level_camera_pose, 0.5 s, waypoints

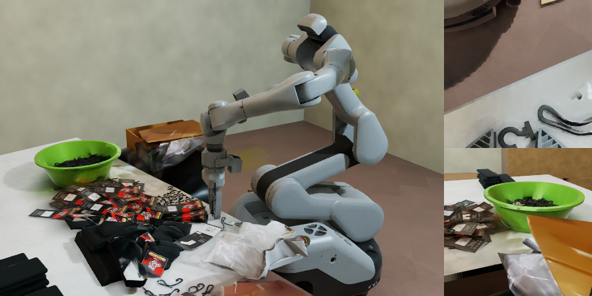R -49 672 2113, -88 35 -33, -36 -1 93, 119. L -25 827 1604, 0 100 0, 33 0 -94, 34. Camera 842, 0 34 94, 100 0 0
R488668778412535467464499593119 L494707651500600500533500406034

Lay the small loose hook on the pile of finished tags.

L494706651500600500534500406024
